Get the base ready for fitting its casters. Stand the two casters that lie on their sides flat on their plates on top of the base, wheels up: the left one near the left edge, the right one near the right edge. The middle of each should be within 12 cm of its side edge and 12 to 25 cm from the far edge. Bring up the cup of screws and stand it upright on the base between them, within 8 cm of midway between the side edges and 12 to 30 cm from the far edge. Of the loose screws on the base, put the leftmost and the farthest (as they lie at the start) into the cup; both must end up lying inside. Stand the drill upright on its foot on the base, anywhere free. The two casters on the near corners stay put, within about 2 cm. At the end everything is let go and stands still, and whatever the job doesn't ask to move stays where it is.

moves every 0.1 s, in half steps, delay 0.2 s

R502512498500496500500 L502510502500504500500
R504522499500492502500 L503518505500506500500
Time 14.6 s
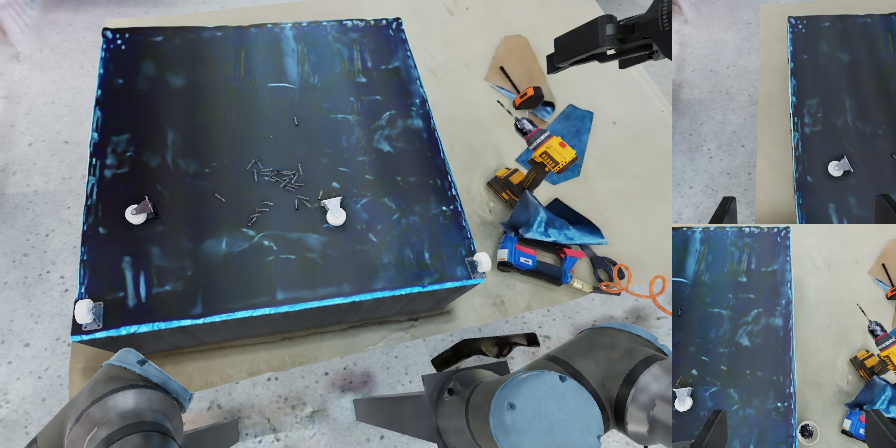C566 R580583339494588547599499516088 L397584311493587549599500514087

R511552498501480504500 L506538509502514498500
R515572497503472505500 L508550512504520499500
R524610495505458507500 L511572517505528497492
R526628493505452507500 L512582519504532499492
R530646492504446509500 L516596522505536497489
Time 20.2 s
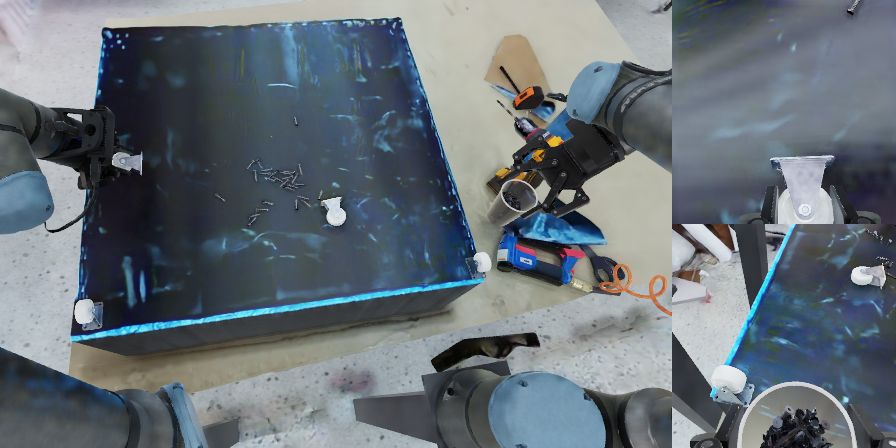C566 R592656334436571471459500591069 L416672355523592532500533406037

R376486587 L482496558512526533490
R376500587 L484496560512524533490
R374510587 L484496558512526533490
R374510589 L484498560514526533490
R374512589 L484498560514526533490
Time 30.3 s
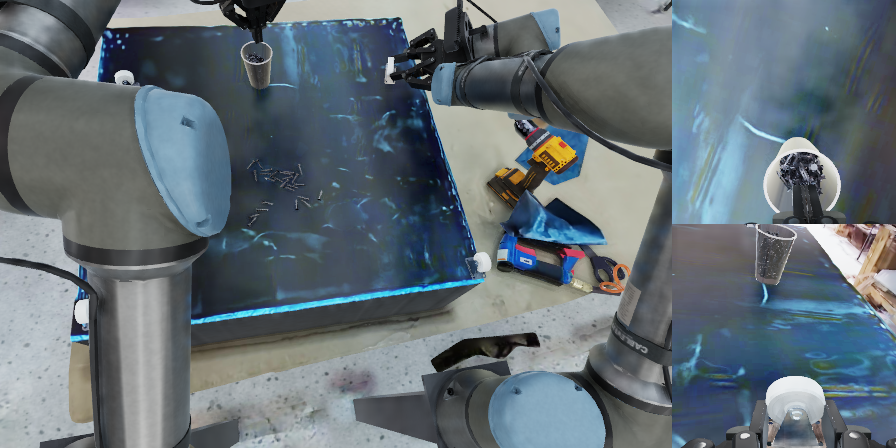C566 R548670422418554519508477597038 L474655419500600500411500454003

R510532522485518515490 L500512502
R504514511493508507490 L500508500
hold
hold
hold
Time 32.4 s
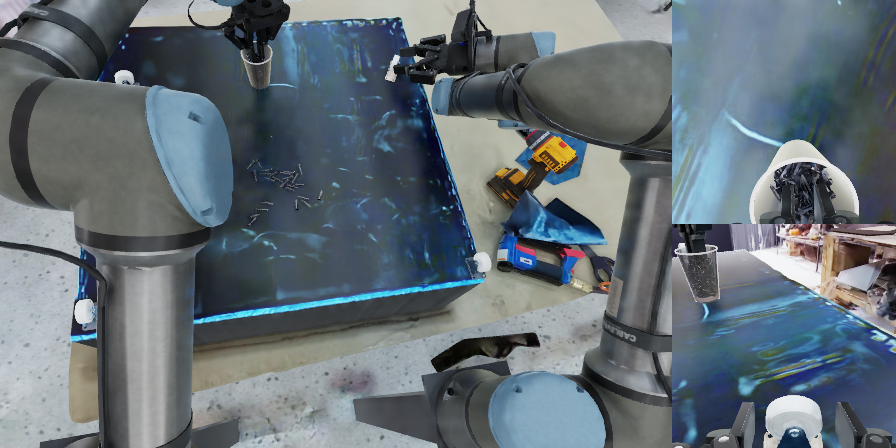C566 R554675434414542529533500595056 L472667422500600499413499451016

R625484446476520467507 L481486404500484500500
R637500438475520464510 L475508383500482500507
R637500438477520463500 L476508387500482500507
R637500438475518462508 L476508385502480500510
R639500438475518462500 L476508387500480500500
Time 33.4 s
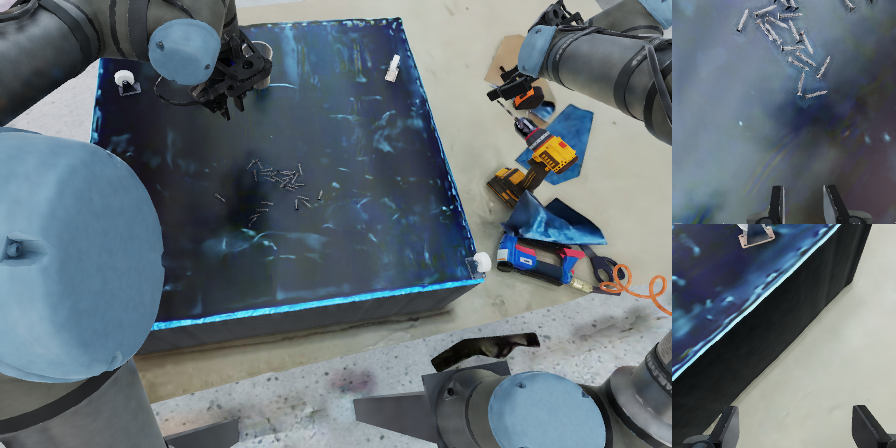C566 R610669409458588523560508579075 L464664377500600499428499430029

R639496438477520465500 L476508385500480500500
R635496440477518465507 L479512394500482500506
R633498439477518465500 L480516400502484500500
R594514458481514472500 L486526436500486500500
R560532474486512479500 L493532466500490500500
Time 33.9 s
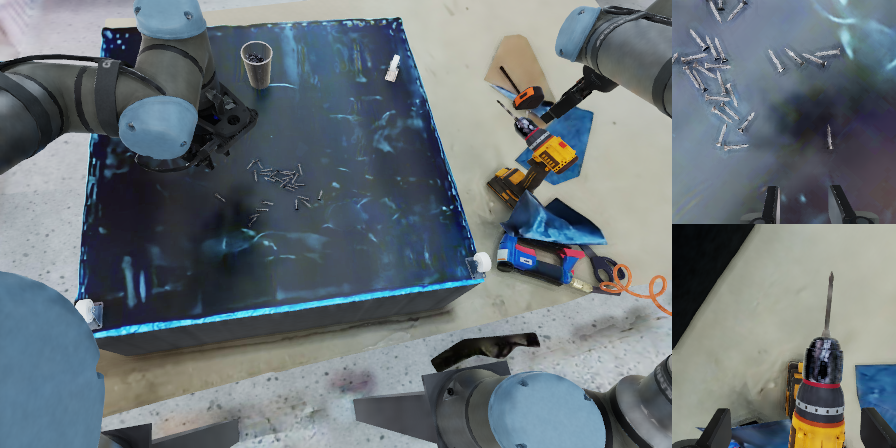C566 R641670395488599508573504568085 L459667352500600499439499421037

R520530490492506490500 L498524491
R507514495497502495500 L497512493
hold
hold
hold
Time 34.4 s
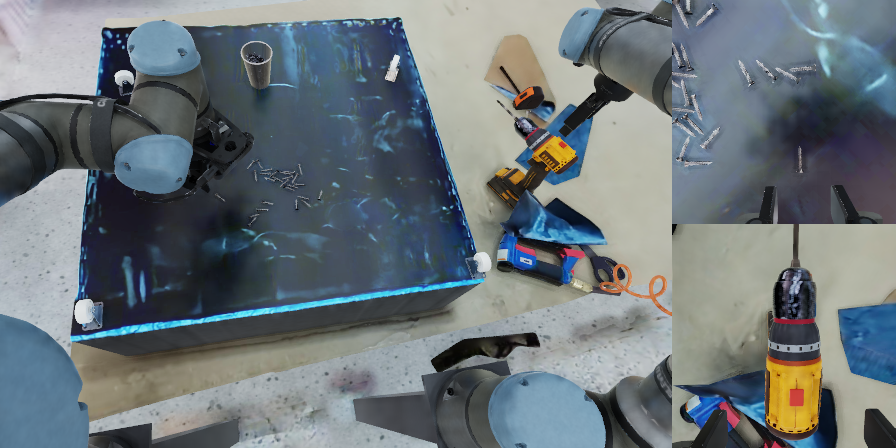C566 R651674391500600500578500563087 L457672345500600499444499417038

hold
R500522500 L500516500
R502544500 L500534500
R502580500500502500500 L500558498500498500500
R502600498 L500566498
R502602498500504500500 L500556498
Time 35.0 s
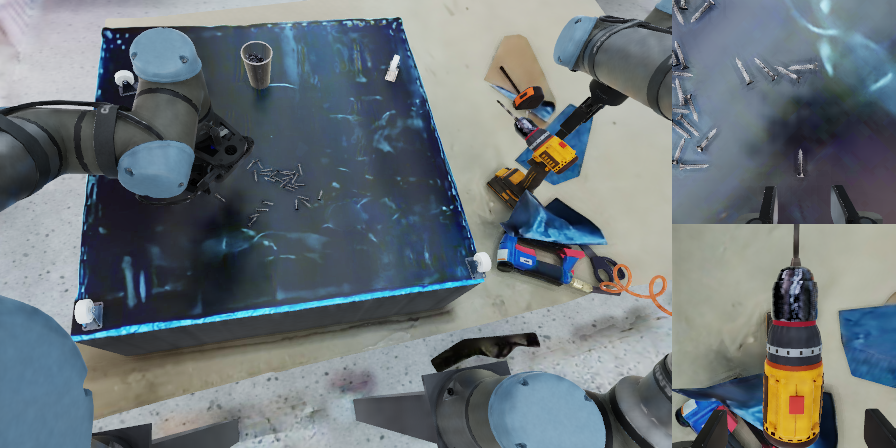C566 R651679391500600501578500563087 L457675345500600500444500417038

R504588499 L502538498
R502562498 L500524498
R502544498 L500522498
R500522498498502500460 L500514500500498500462
R500512498498502500460 L500508500500498500462
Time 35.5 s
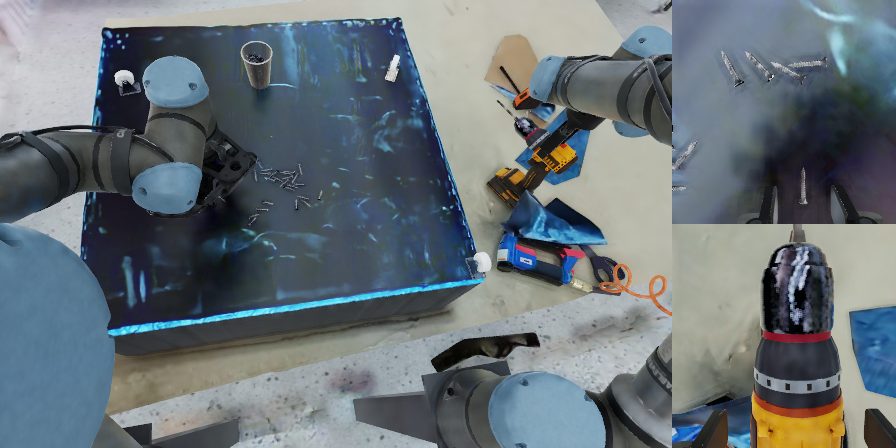C566 R651697391500600501578499562087 L457685345500600500445500417038

R500504498500502500461 L500502500500500500463
R500502500500500500479 L500502500500500500480
R500502500500500502484 L500502500500500500495
R500502500500500502484
R500476500500500502484 L500488498
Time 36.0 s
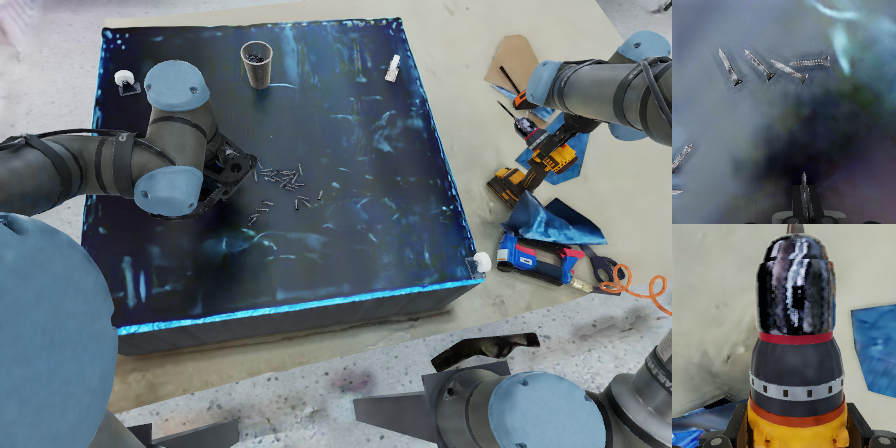C566 R652699391501600500579499561062 L457686345500600500445500416003

R500452500 L500472498
R500402500 L502446502
R503368507 L502430509
R497346504 L507428536
R491344504 L512434560
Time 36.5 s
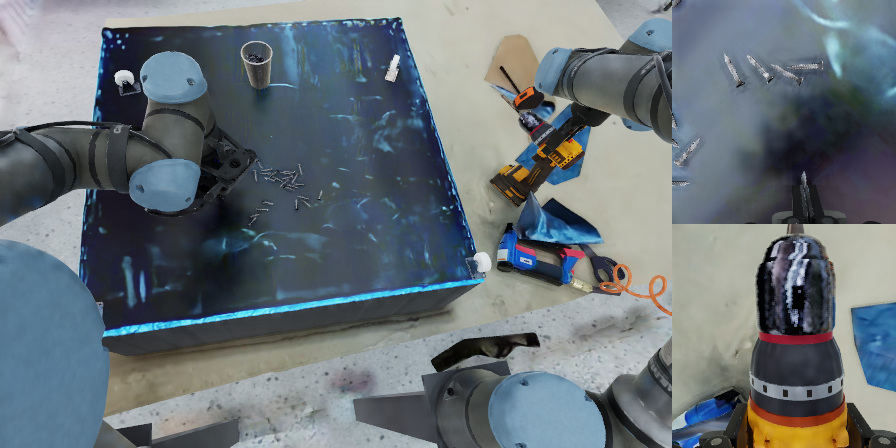C566 R651689390499600499579501561062 L457681344500600499445499416003

R471346500 L517452587
R457348499 L518466591
R432360494 L519476598
R416370493502498498490 L519474598
R390394488 L519474598
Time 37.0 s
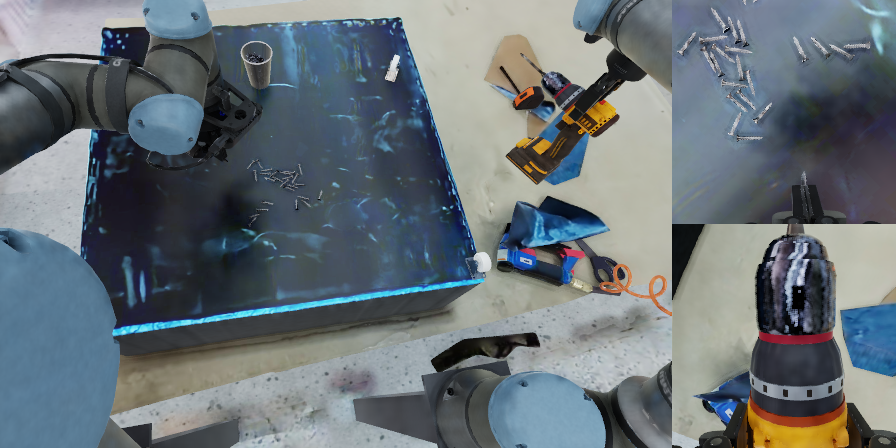C566 R645657389499600499579501561062 L460669360500600500445500416003

R378410487 L519474598
R363434482 L519474598500502500497
R359450482 L519476598
R353466478 L521476598
R355470481 L521476598
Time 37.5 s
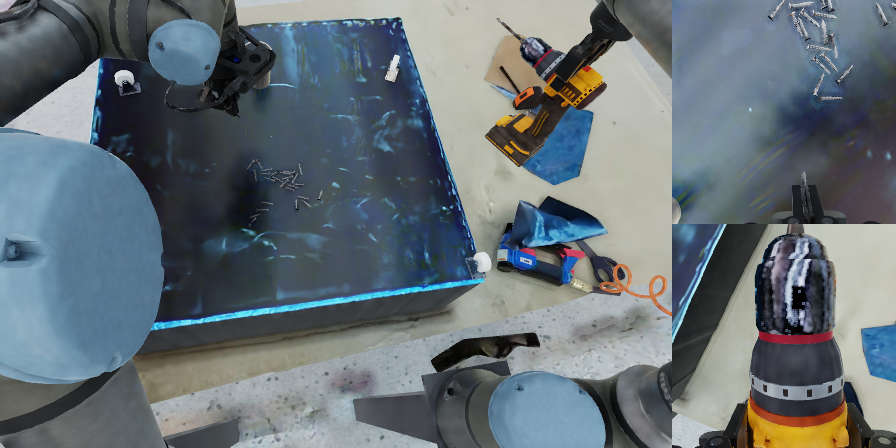C566 R622637387500600500578500562062 L464664380500600500445500416003

R351474480 L521474598
R353474480 L519474598
R351474480500498500490 L519474598
R353474480 L519476596
R355474481 L519484588
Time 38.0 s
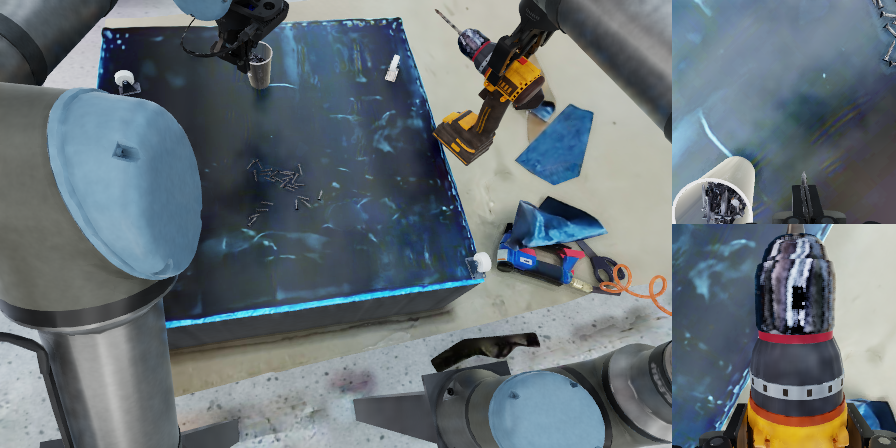C566 R585631382500600500578500562062 L469658405500600500444500417003

R356474483 L517492579
R395496487 L512508551
R432518492 L507522528
R478522500 L503520505
R489508502 L502508502
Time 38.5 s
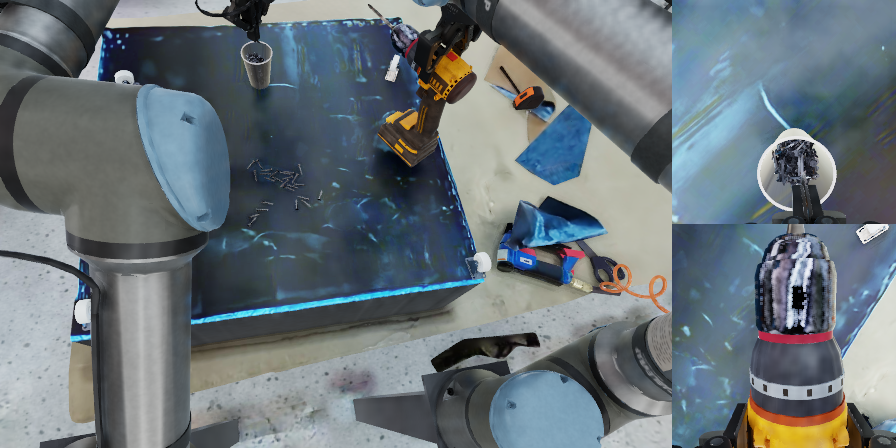C566 R556629377500600499578500563062 L472656421500600500444500417003

hold
R500496502
R500496502
R500496502
R500496502
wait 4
R500510500 L500524500
R500522500 L500548500
R500530500 L500564500
R502528498 L500564500
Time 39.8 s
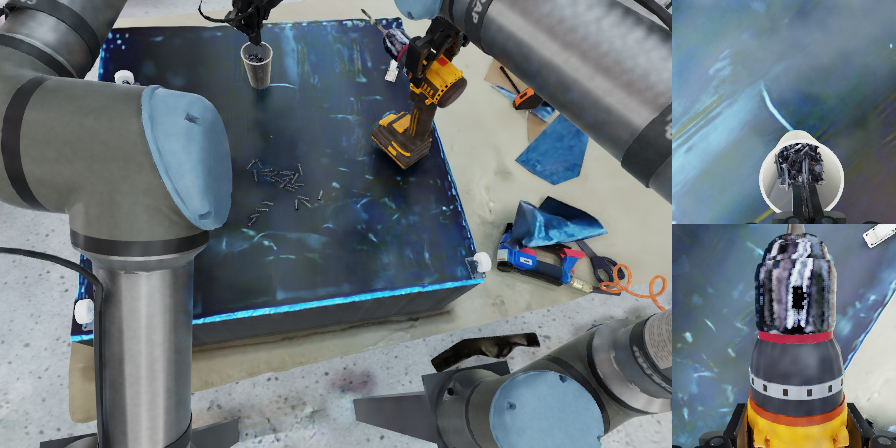C566 R553631378500600500578500563062 L472660422500600500444500417003

R502522498 L500544500
R502516498 L500526498
R500512498500498500518 L500510498500502500514
R500508498500498500518 L500508498500502500513
R502506498500500500518 L500504500500502500513
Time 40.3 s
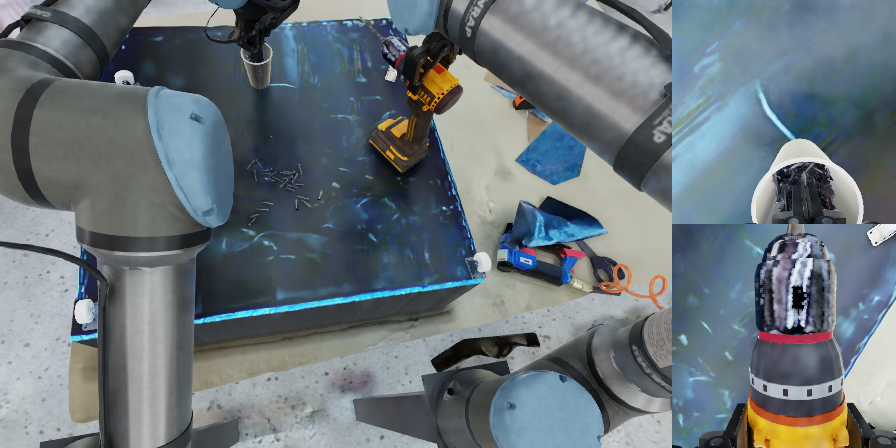C566 R553635378500600500578500563062 L472669422500600500444500417003

R503506496498500500509
R503488496 L500484500
R503470496 L500470500
R500434500 L500440500
R500414500 L500422500
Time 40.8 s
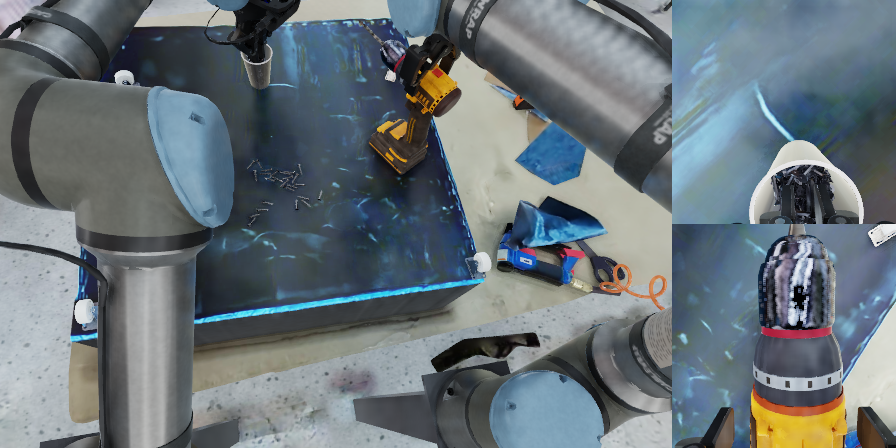C566 R553634377500600500577500563080 L472669422500600500444500417016

R500400500 L500410500500500500525
R500402500 L500414502500500500525
R500422500 L500432502500500500533
R500442500 L500448502500500500520
R500474498 L500474500500500500508
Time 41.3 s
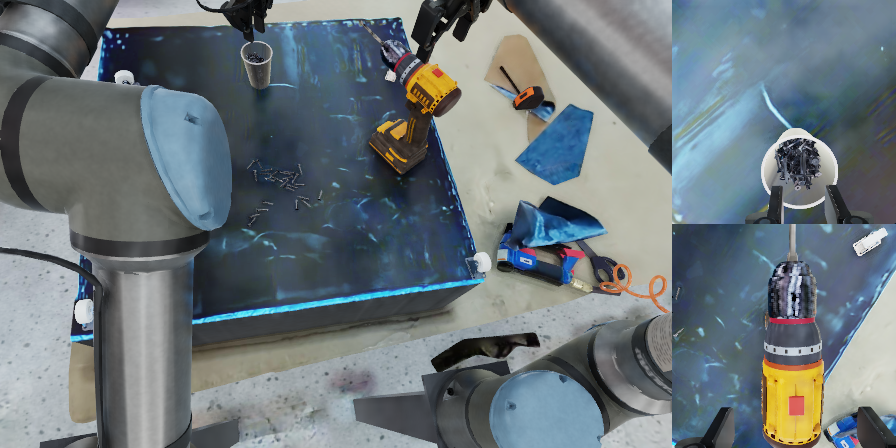C566 R553615378500600500577500563080 L472653422500600499444499417036

R500488500 L500486500
hold
hold
hold
hold
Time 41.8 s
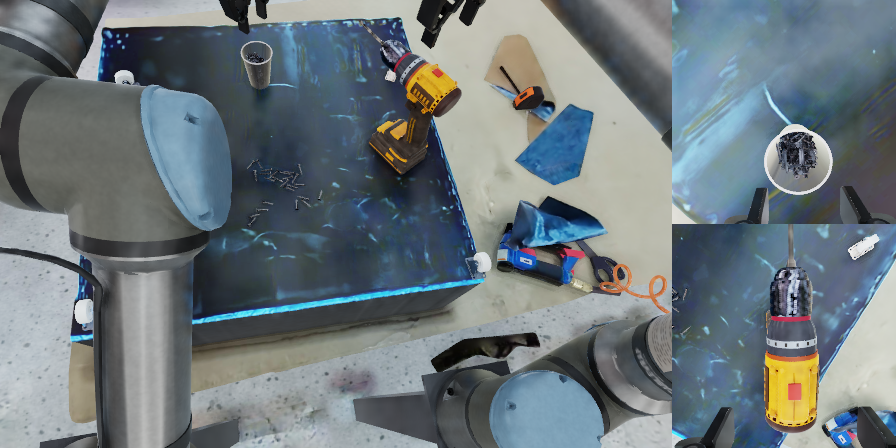C566 R553609378500600500577500563080 L472648422500600499444499417050

hold
hold
hold
hold
hold
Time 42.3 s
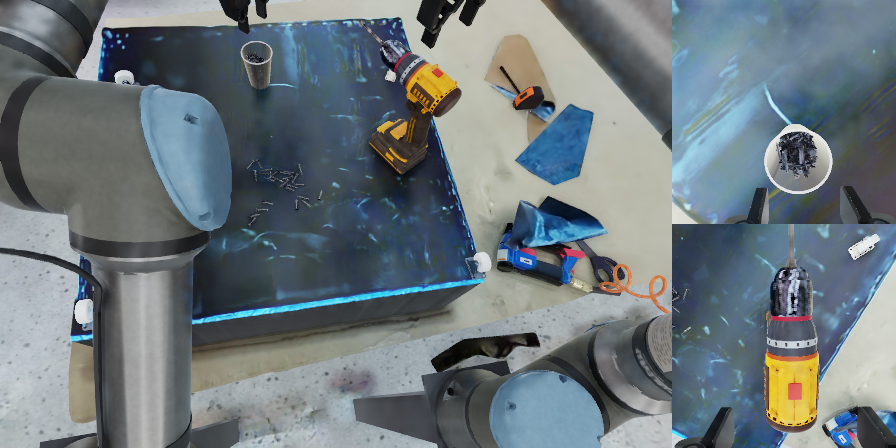C566 R553609378500600500577500563080 L472648422500600499444499417050

hold
hold
hold
hold
hold
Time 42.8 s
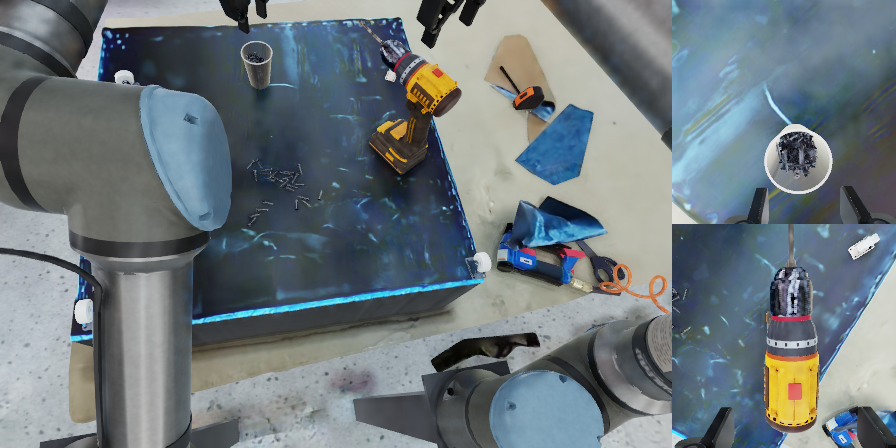C566 R553610378500600500577500563080 L472648422500600499444499417050

done
